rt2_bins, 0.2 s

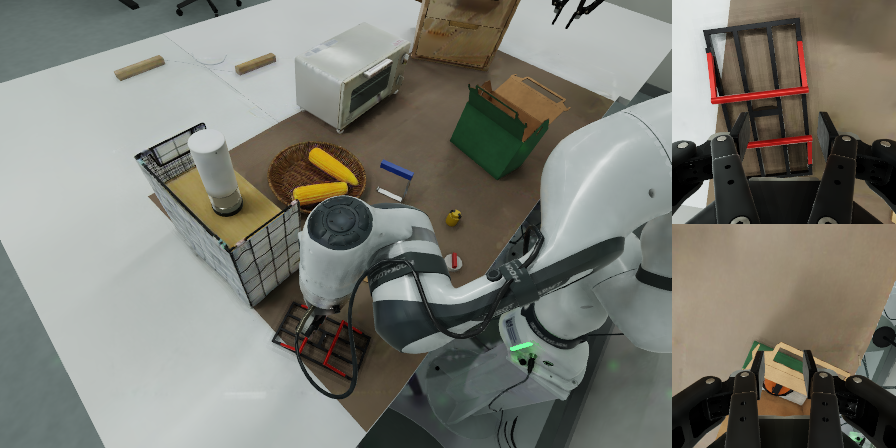R 432 -224 343, 0 0 -100, -98 -22 0, 34. L 383 789 92, 5 0 -100, 21 -98 1, 56. Camera 241 956 716, 35 -45 -82, -73 -68 6

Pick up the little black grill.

0 128 128 128 128 128 128 157 125 133 123 127 130 135 92
